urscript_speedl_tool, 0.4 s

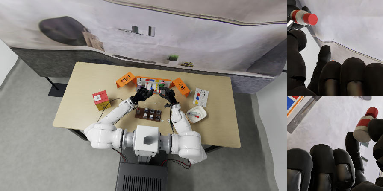R 150 1130 621, -97 -16 18, -20 13 -97, 19, tips -36 -146 185, -18 -169 182, -25 -129 97, -21 -133 86, 2 -125 79. L 84 1104 601, 91 28 32, 16 -93 34, 28, tips -36 129 201, -15 162 195, -20 121 109, -9 124 99, 0 122 84. Camera 1372, 1 89 46, 100 -1 0

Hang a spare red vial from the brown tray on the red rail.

speedl(in_tool([-0.001, 0.001, 0.002, 0.00, -0.01, -0.01]), a=5) # right
rq_move(255) # right
set_thumb([0.000, 0.000, 0.000]) # right
set_index([0.000, 0.000, 0.000]) # right
set_middle([0.000, 0.000, 0.000]) # right
set_ring([0.000, 0.000, 0.000]) # right
set_little([0.000, 0.000, 0.000]) # right
speedl(in_tool([0.000, 0.002, -0.001, -0.01, 0.00, 0.00]), a=5) # left
rq_move(176) # left
set_thumb([0.000, 0.000, 0.000]) # left
set_index([0.000, 0.000, 0.000]) # left
set_middle([0.000, 0.000, 0.000]) # left
set_ring([0.000, 0.000, 0.000]) # left
set_little([0.000, 0.000, 0.000]) # left
